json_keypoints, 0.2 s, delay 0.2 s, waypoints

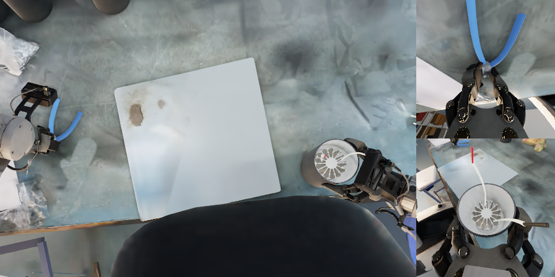R 257 -258 118, 48 77 -42, 85 -53 0, 98. L 369 372 20, 8 -2 -100, -32 -95 0, 16. Camera 193 12 1015, 15 -1 -99, -9 -100 0
{"right": {"points": [199.2, -350.4, 168.6, 207.0, -226.7, 118.3, 307.0, -289.6, 117.8]}, "left": {"points": [359.1, 374.3, 139.4, 362.8, 354.4, 19.7, 374.6, 388.7, 19.9]}}

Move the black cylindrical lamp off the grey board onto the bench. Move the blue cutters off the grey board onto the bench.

{"right": {"points": [201.6, -350.7, 169.5, 227.4, -238.4, 118.6, 292.3, -279.6, 118.6]}, "left": {"points": [359.5, 370.0, 137.4, 366.1, 357.0, 17.9, 372.6, 375.9, 17.8]}}
